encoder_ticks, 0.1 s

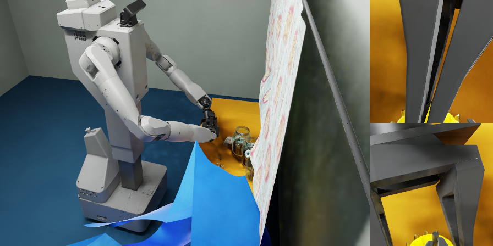R joints -50 -22 89 66 -40 8 42, 523 157 108, -15 89 -43, 99 16 0, 3. L joints 8 46 -40 -87 26 3 33, 521 163 75, 40 -77 -51, -89 -46 0, 45. Torso joints -310. Base. Camera 886 -1493 1303, -26 78 -56, 95 31 0
1479,1798,3057,2803,1591,2143,2529,3,2144,2569,1595,1058,2341,2082,2428,45,-310,0,0,2048

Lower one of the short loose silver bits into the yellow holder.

1481,1802,3057,2796,1591,2147,2530,0,2144,2569,1595,1058,2341,2082,2428,35,-310,0,0,2048
